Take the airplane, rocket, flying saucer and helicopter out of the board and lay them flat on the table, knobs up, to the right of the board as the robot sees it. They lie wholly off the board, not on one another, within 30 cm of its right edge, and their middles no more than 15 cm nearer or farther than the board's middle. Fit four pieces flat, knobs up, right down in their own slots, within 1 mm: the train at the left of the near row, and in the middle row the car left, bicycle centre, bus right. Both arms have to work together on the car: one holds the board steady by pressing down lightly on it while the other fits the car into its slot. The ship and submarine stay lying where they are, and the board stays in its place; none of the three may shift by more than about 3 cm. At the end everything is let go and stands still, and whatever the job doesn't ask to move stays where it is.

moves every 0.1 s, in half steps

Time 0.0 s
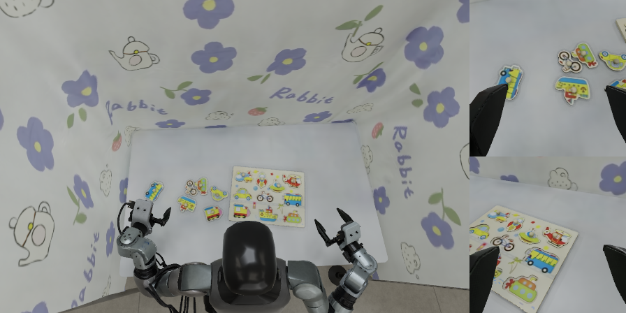C568 R578724290459529586591503542082e573721215 L441722297526563573595497469082e442722236

R493504505496496498500 L498504504
R487508509494492495500 L495510506
R468518523485484491490 L489522515
R453526532477476486490 L484528523500498502500
R438534541473472484486 L479536530498494504500e503504506
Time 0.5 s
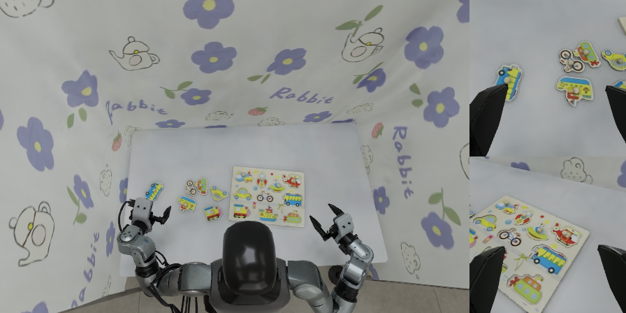C568 R572727294451539578585502552071e577720219 L439727300526563573595496470082e443724237

R436540540474472482491 L475540532493492505500e501502508
R455532526481482488495 L488528523
R457532526481482486492 L484528523494494503493
R451534532479480484493 L482530526493490505493
R459528528483482486495 L484524523494492503495
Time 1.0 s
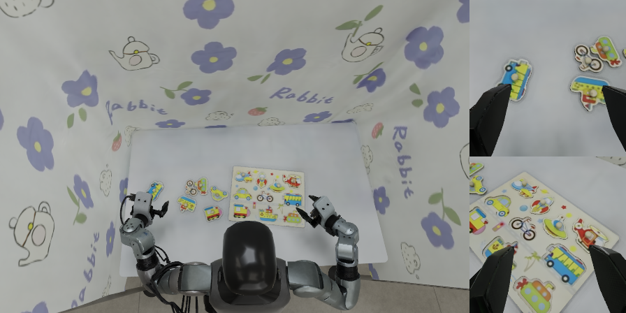C568 R561732300445553564576501565059e585717229 L436734304523567571596495474076e443725239

R457534526483486486493 L480530522491488505493
R455536532483486484493 L476534524489484507494
R461528529487486485500 L480526520491486507500
R461534527485488487494 L480530520488484505492
R457536532485486485494 L478534524484482505492
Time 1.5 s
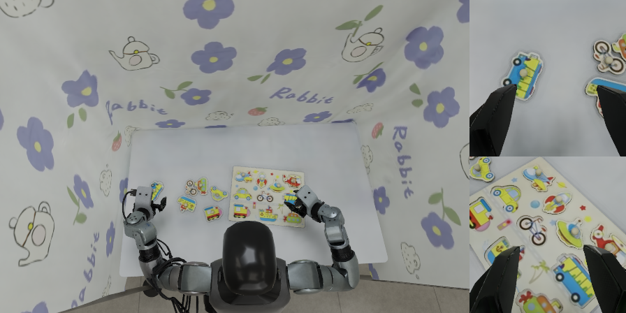C568 R550739307443565550566501575048e588716244 L433741310514573567599495484065e444725244

R465528529489488487500 L480526520486484505495
R465536527487490485494 L476530518481480506490
R459536534489490485495 L474532522479476506491
R465526531493492487500 L478526518484480505495
R463532529491492487500 L474530516480476504489
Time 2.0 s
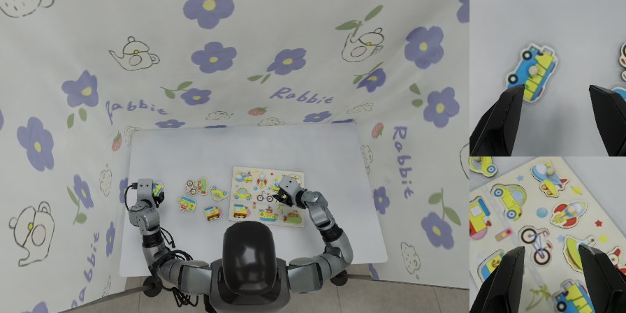C568 R541745313444573539559501581042e585715259 L429748315505582557600495498052e445724253

R457532536491490487500 L474534520478472504489
R463522533495492490500 L480526518482478504494
R467530531495494490493 L481532512478476502489
R458528540497494488493 L476532516476474502490
R462518539499494490500 L483526515480478500494
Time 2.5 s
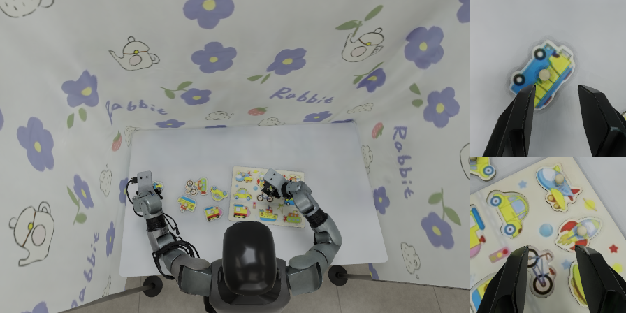C568 R532750318446578532553502585036e578715269 L426754319497589546599495515035e448722263

R462522539499494490500 L486524505484484503495
R458524542499494492500 L487516507490488503500
R460514541503496494500 L491506511496492504500
R464516541503498492500 L491500509
R462514543503498494500 L493494509
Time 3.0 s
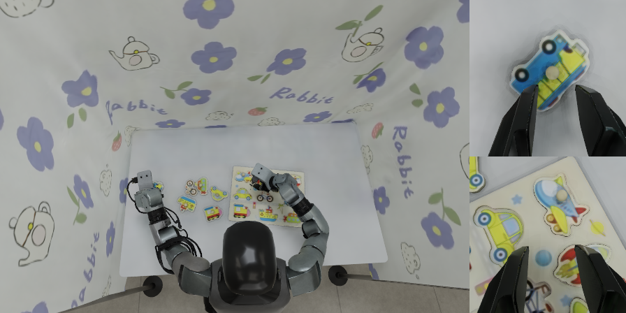C568 R522757325449582527550503587035e568715278 L425760319494593536597497524030e450720268

R460510543505496494500 L495490510
R471510538504498496495 L497488512
R473506534504498496495 L497486512
R473502532506498499500 L497488512
R479498528506498499500 L497490508
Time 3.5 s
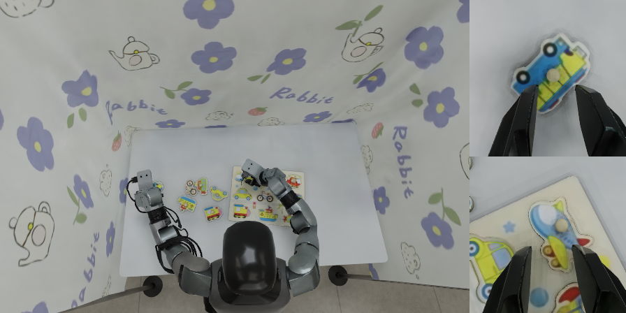C568 R516762330450583525549503587031e560714282 L424760320493593536597497524030e450720268

R482494524506498499500 L497492506
R484490523506498499500 L500494504
R486490521506498499500
R486490519506498499500
R484488519508498499500
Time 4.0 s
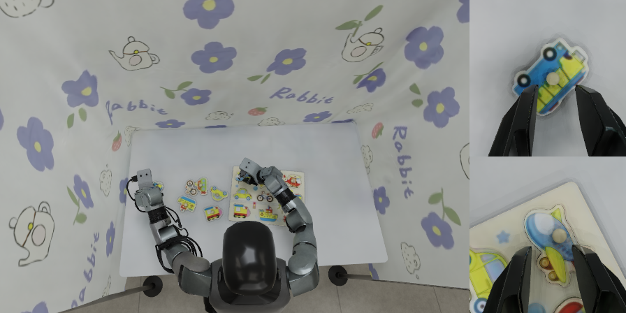C568 R514764332451583525549503587031e556713283 L424759320493592537597498524030e450720268

R484488521508498499500
R486486519508496499500
R490486517506496499500
R493484513506498499500
R491484513506498501500
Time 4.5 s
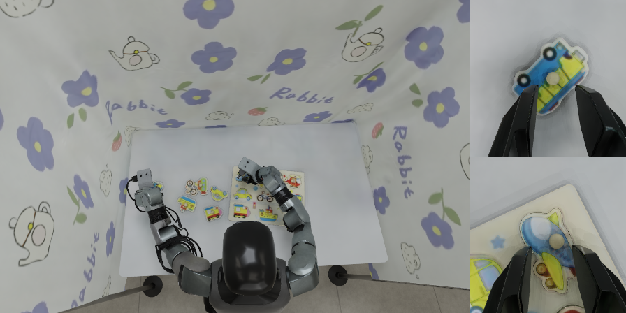C568 R513765333452584526549502587031e554713284 L424759320493592537597498524030e450720268

R491482511506498501500
R491482511506496501500
R491480511506496501500
R491480511508498501500
R495486510
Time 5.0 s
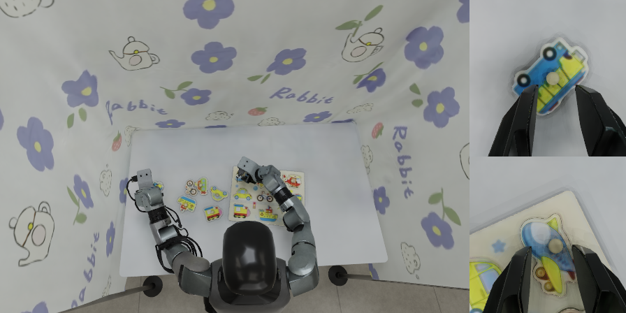C568 R512764334451583527548501587031e554713284 L424759320493592537597498524030e450720269

R495490506
R502496504
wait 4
R500508502 L498502502
R502518504 L496504504
R500524504 L493512505
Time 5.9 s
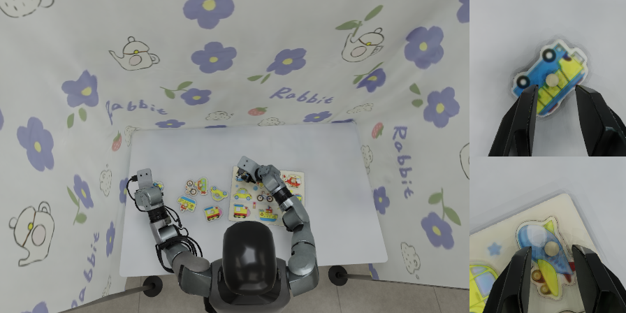C568 R513765335451583528549500587031e554713284 L424759321493592537597498524030e450720269

R498524502 L493518505
R496516500 L495522506
R498510500 L498526504
R498506498 L500524502
R496504498 L500518502
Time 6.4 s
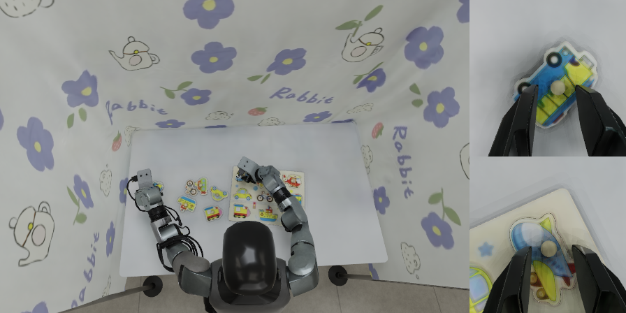C568 R513767335451583528549499587031e553713284 L423763321492592537597498524030e451720269

R494502497 L502512500
R496504498 L502508500
R496502498 L504506500
L504506498
R498500498500498500470 L504504500
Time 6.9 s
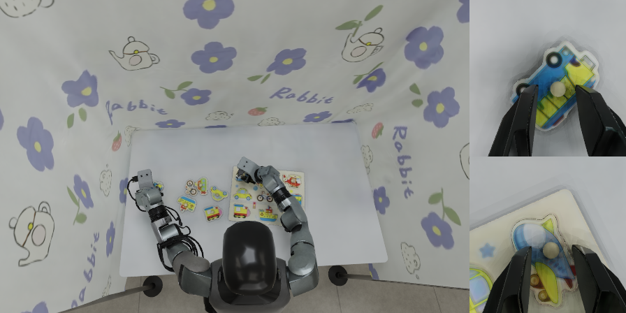C568 R513767335451583528549500587024e552713284 L423764322492592537597498524030e451720270

R500500500500498500469 L502504500
R500500500500498500482 L502504498
R502502500500500500489
R500500500498500500489
R500500500498500500489
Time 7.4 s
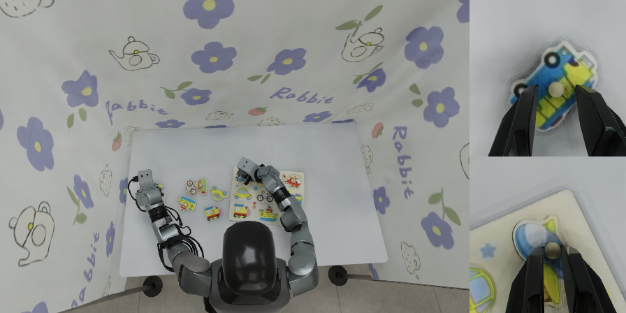C568 R512767335451582528548499588012e552713284 L423764322493592538597498524030e452720270

L500500500498500500470
L500502500498500500470
L500502500498500500482
L500500500500500500489
L500500500500500500489
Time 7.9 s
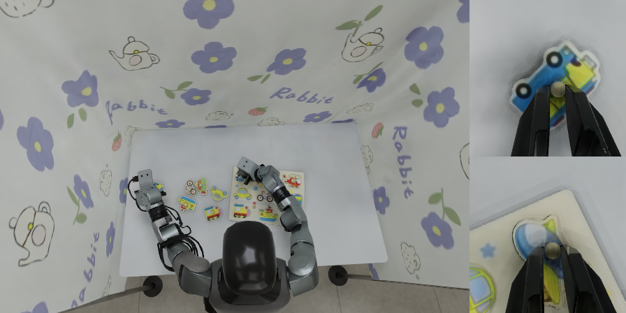C568 R513767335451583527548500588012e552713284 L423764322493593537597498524012e452720270

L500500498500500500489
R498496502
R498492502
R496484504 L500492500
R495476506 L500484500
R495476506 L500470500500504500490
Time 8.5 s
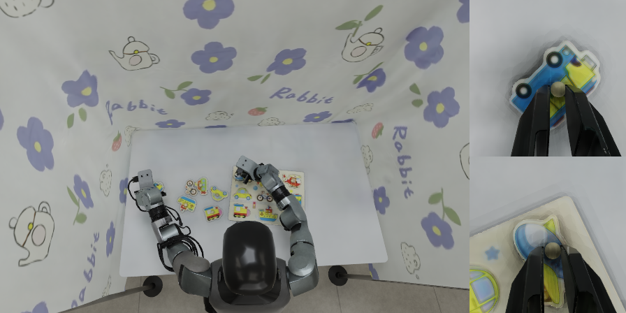C568 R512765336451583527548500588011e552712285 L423763321493593536597498524012e451720269

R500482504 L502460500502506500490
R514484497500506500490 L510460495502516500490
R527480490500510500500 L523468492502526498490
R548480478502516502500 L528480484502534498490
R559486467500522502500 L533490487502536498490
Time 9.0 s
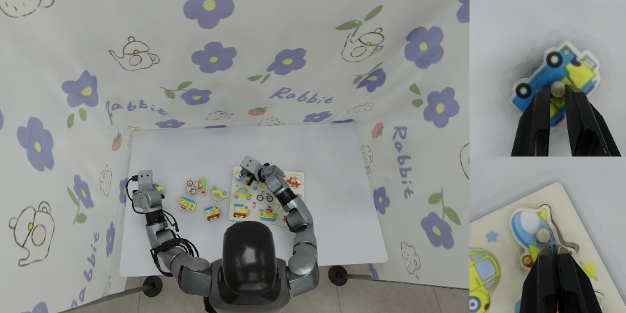C568 R518762333454584530553499585000e557713283 L425758318497593536600499510012e447719266

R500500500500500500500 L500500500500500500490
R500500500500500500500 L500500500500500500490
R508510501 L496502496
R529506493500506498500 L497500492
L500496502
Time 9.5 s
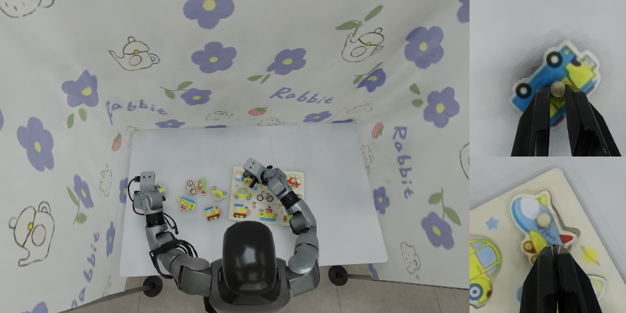C568 R519763332454584530554499584000e560715282 L427758317498593536600499507012e446719264

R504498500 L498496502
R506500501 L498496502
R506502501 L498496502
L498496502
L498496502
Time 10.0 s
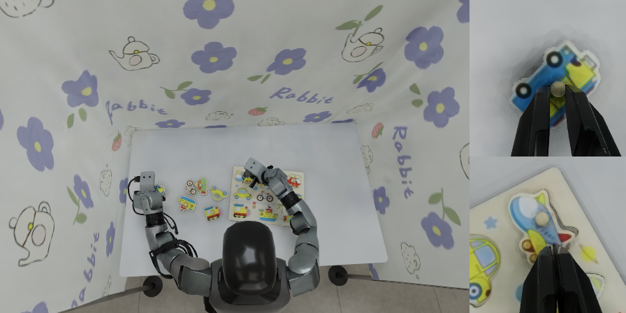C568 R519763332454584531554499584000e560715281 L426758317498593536600499507012e446719264

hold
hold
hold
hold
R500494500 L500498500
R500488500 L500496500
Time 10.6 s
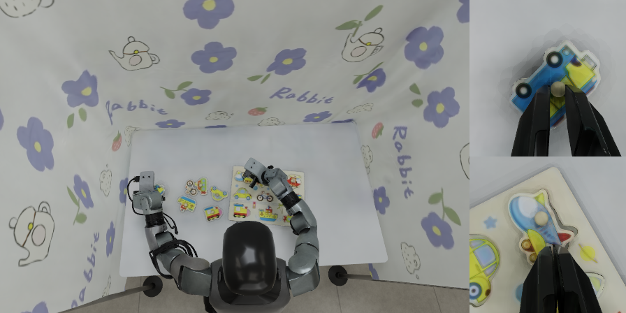C568 R520762332455584531555499584000e560715282 L426758317498593536600499507012e446719264

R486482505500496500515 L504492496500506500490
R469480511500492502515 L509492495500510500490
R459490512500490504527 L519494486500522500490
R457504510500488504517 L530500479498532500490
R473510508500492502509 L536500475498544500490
